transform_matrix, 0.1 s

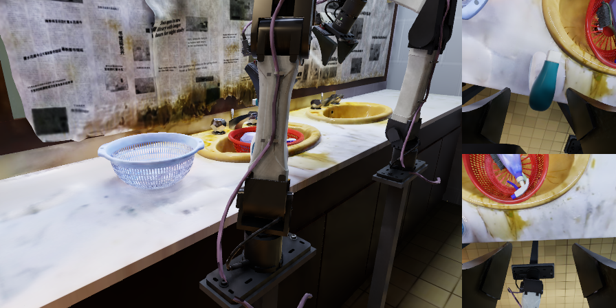R 288 -356 310, 52 -4 -85, -5 -100 1, 87. L 260 0 214, 60 9 -80, 25 -97 8, 82. Camera -296 663 367, 69 -65 -33, -69 -73 0
right matrix: 0.851 -0.051 0.522 0.288 -0.039 -0.999 -0.035 -0.356 0.523 0.010 -0.852 0.310; gripper: 0.087
left matrix: 0.763 0.250 0.596 0.260 0.246 -0.965 0.089 0.000 0.597 0.078 -0.798 0.214; gripper: 0.082

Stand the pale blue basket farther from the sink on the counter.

right matrix: 0.697 -0.110 0.709 0.269 -0.095 -0.994 -0.061 -0.297 0.711 -0.025 -0.703 0.295
left matrix: 0.761 0.277 0.587 0.222 0.356 -0.934 -0.021 0.007 0.543 0.225 -0.809 0.253; gripper: 0.072
